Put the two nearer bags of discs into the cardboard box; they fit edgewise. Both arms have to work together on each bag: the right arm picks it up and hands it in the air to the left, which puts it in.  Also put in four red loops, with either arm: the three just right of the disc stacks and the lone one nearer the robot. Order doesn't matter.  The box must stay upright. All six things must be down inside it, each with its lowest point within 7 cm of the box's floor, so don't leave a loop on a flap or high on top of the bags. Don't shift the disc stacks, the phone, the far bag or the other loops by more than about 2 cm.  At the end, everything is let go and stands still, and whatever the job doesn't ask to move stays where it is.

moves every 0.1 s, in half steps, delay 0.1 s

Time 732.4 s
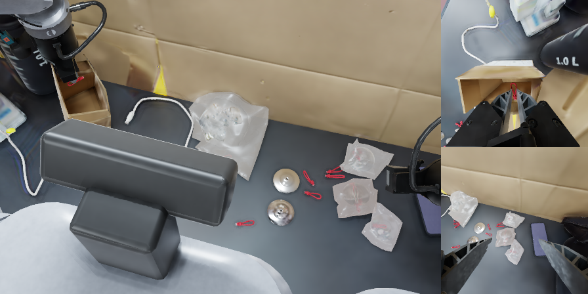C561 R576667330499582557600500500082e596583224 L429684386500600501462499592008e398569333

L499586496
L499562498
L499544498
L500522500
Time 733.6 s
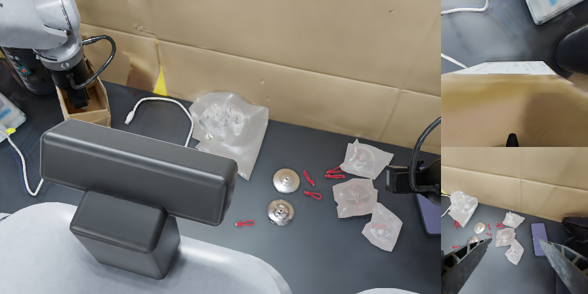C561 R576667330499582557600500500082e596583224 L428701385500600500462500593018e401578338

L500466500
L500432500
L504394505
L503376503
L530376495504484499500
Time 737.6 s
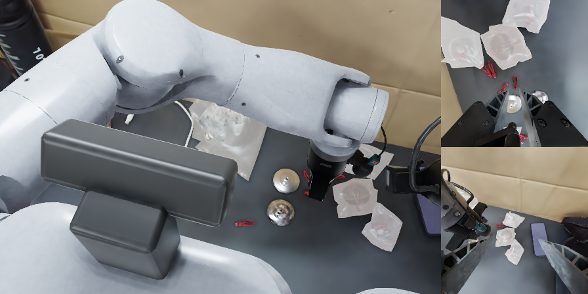C561 R576667330499582557600500500082e596583224 L542705341501600501467501406018e475604334

L499546498
L499534498
L499524496
L499514496
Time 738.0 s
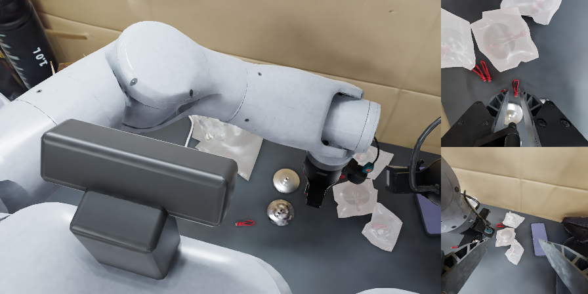C561 R576667330499582557600500500082e596583224 L542713341500600500468500405018e476609332

L499508496
L499504498e509496495
L499504498e507494495
L499504498501500502482
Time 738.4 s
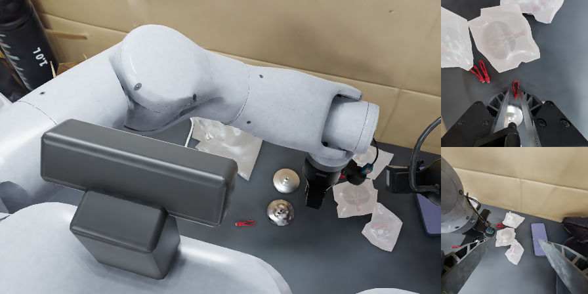C561 R576667330499582557600500500082e596583224 L542714341500600500469500405018e477609331

L499504498501500502482
L498504494500500500494
L498504494498500501494
L497504492498500501494
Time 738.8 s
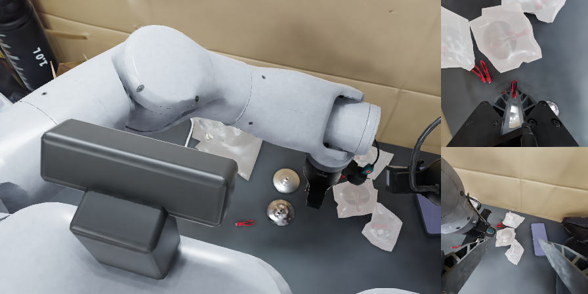C561 R576667330499582557600500500082e596583224 L543714342500600501469501405007e478609331

L498504494
L498504494
L498504494
L498504494
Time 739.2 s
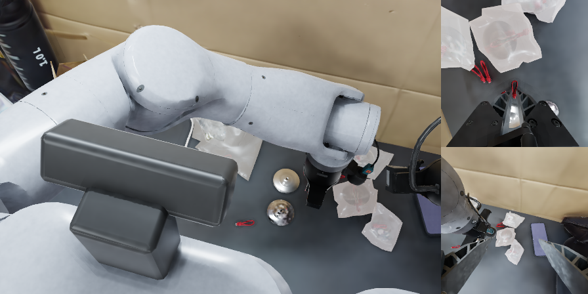C561 R576667330499582557600500500082e596583224 L543714342500600501469501405007e477608331

L498504494
L498504494
L498504494
L498504494
L496472495
L496440495
L482410515499512498494
L462400524501526497494
L434420536502538499494
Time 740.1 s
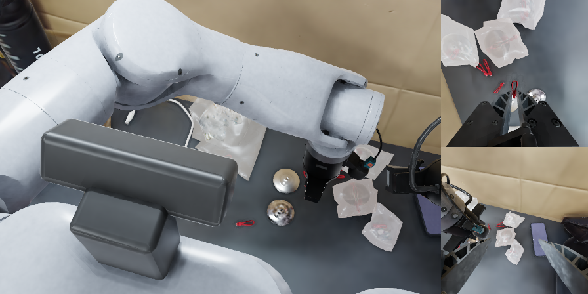C561 R576667330499582557600500500082e596583224 L541705340500600499465499406007e474602335

L421444539502548499494
L407462544503550501494
L409462542503548501494
L408462540501548502494
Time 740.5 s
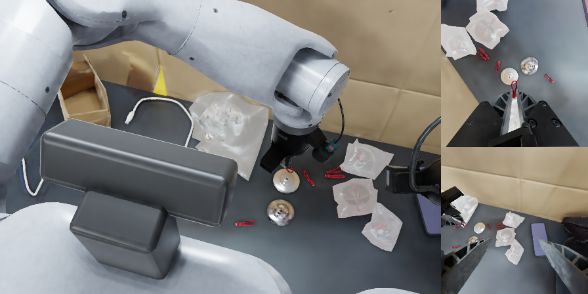C561 R576667330499582557600500500082e596583224 L524692347501600500433500426007e461583342

L410462539501548502494
L411464541503548501494
L409464537501548502494
L409464537500548500494
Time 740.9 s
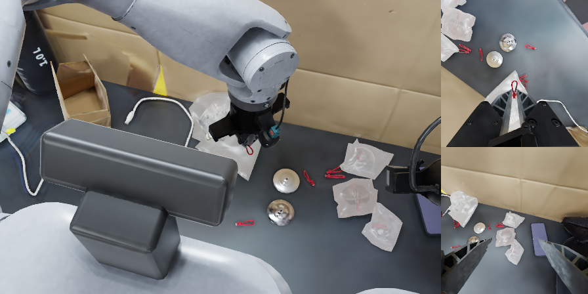C561 R576667330499582557600500500082e596583224 L509686353501600500412501452007e450572344

L410464539500546500494e416466496
L412464538500546500494e413474493
L412464534500546500494
L413464536500546500494
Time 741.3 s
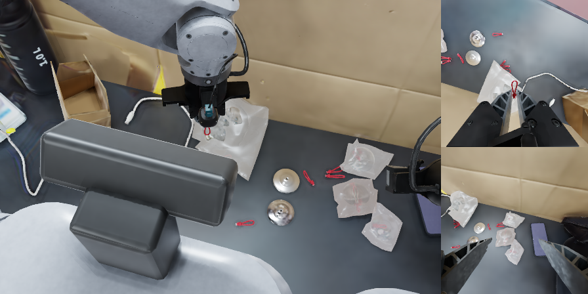C561 R576667330499582557600500500082e596583224 L489679361500600499400500493007e433565342

L413466536499546498494
L413472536499546498494
L412478534500546500494e410508480
L412484534499546498494e407522478
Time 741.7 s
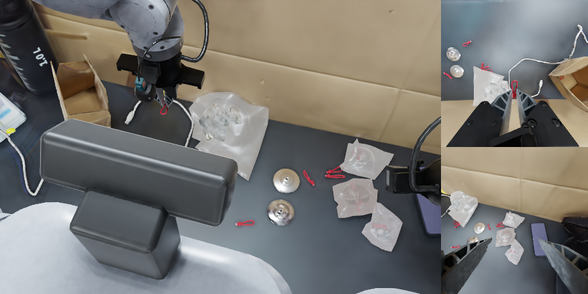C561 R576667330499582557600500500082e596583224 L471673368499600500405499530007e417561338

L416488532499546496494
L412494534499546498494
L415496535499544496494
L413502531497544497494
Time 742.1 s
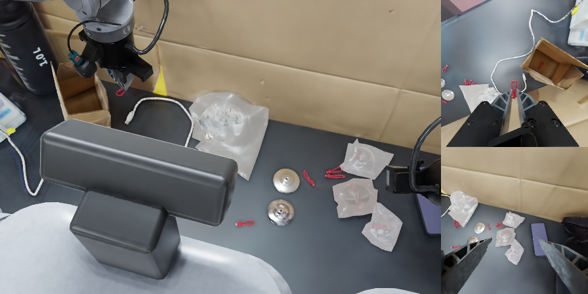C561 R576667330499582557600500500082e596583224 L454671375499600500423499564007e401566334

L407504531497546499494
L403502533498548501494
L401504532498548501494e496470484
L410504526497542503494e511462490
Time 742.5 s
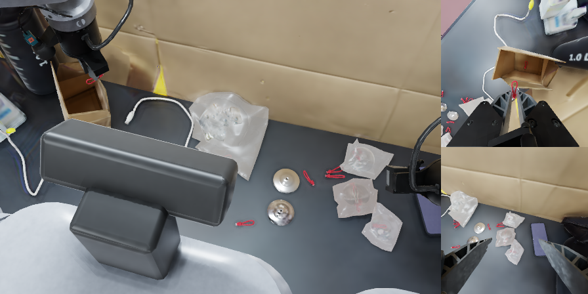C561 R576667330499582557600500500082e596583224 L440672381502600500446501584007e395567330

L423498522498530505494
L466496512501514502494
L487496505
hold
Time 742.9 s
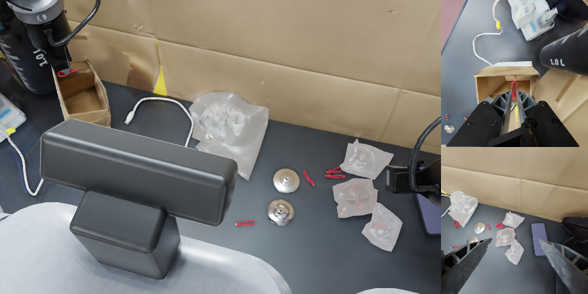C561 R576667330499582557600500500082e596583224 L428673385500600499463501593007e396563329

hold
hold
L501526504499496498494
L502556506
L501586502
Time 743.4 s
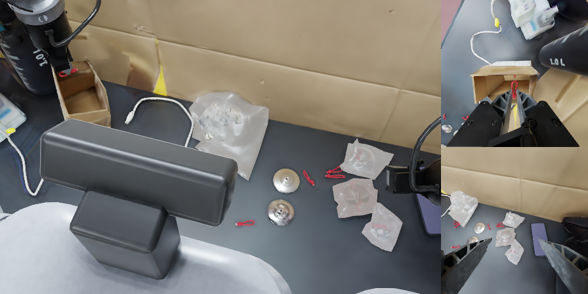C561 R576667330499582557600500500082e596583224 L428676386500600500462500592007e396565330

L502598499500500500494
L501594496
L502584493
L501560497
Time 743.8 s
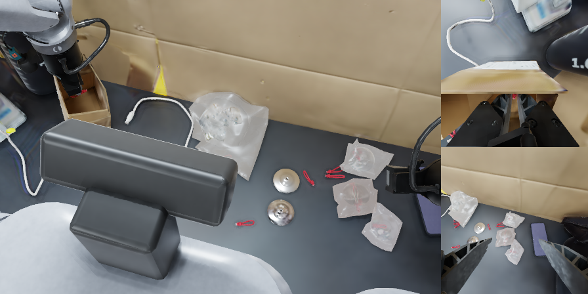C561 R576667330499582557600500500082e596583224 L428693386500600500462500592007e399574335

L501544497
L503522501
L502510499
L503504501502498499514
